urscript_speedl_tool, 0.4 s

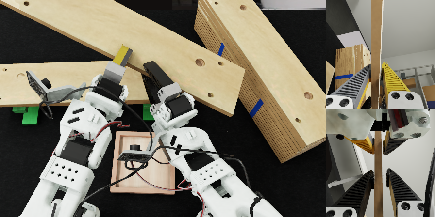R -5 355 233, -47 -19 86, 27 -96 -7, 8. L -41 344 248, 31 3 95, 28 -96 -6, 8. Camera 573, 3 90 43, 100 -3 0

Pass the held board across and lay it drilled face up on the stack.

speedl(in_tool([0.001, 0.013, 0.001, 0.03, -0.01, 0.00]), a=5) # right
rq_move(255) # right
speedl(in_tool([-0.006, -0.027, 0.002, 0.00, 0.00, 0.00]), a=5) # left
rq_move(190) # left
